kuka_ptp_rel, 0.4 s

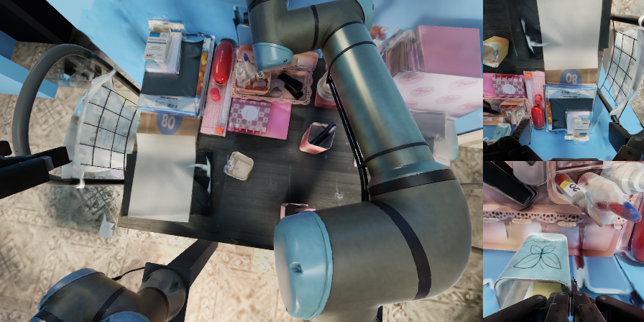R joints 107 -33 42 -125 -99 14, 874 72 154, 45 -1 -89, -3 100 -3, 3. L joints 73 -126 111 -104 -82 -14, 380 361 439, 49 0 -87, 0 100 0, 88. Camera 364 45 688, 15 9 -98, 13 -99 -7

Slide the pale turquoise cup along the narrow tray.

R: PTP_REL {A1 -1.59, A2 -1.87, A3 4.22, A4 -2.73, A5 0.75, A6 -1.60}
R: GRIP(0.2)
